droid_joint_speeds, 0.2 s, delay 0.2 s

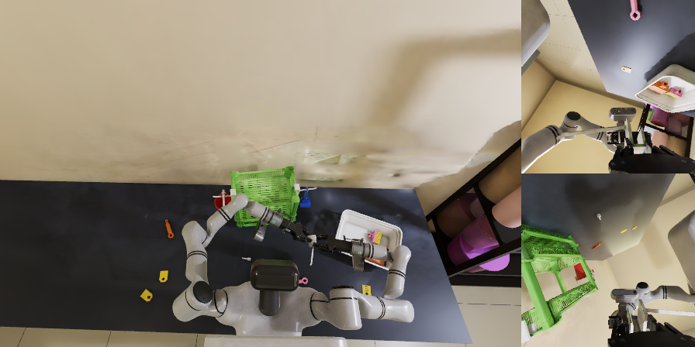R joints 3 82 -80 -67 -42 -102 -73, 258 -197 326, 17 98 -4, -91 17 39, 35. L joints -67 -99 111 65 56 69 45, 270 -161 338, -32 -88 -34, 90 -18 -39, 23. Camera -126 14 1422, 54 2 -84, 3 -100 -1

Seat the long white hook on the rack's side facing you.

[0.07, -0.09, 0.02, 0.31, 0.03, -0.22, -0.11, 0.45, 0.00, 0.00, 0.00, 0.00, 0.00, 0.00, 0.00, 1.00]
